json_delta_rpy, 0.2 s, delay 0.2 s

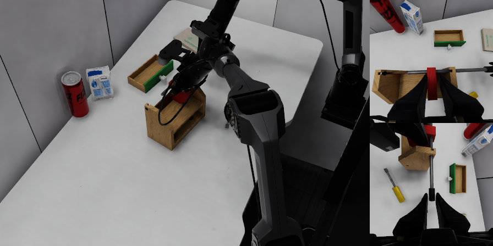R 404 -179 134, 22 38 -90, 97 -15 18, 13. L 408 -39 134, 51 -8 -86, -16 -99 0, 26. Camera -14 731 1023, 30 -57 -77, -89 -46 0

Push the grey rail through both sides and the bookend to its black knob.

{"right": {"position": {"x": -0.2, "y": -0.4, "z": 0.4}, "grip": 0.00}, "left": {"grip": 0.25}}
